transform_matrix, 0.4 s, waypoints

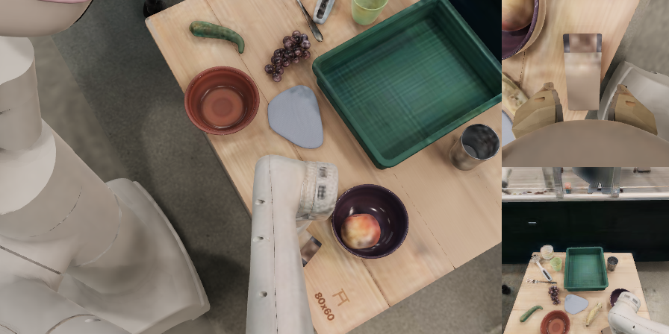R 311 -162 67, 0 0 -100, -95 -32 0, 83. Camera 147 -332 1156, 15 27 -95, 86 -51 -1
matrix: 0.318 -0.948 -0.003 0.311 -0.948 -0.318 0.000 -0.162 -0.001 0.003 -1.000 0.067; gripper: 0.083

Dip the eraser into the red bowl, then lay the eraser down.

matrix: 0.317 -0.949 -0.004 0.318 -0.949 -0.317 0.001 -0.172 -0.002 0.004 -1.000 0.043; gripper: 0.082
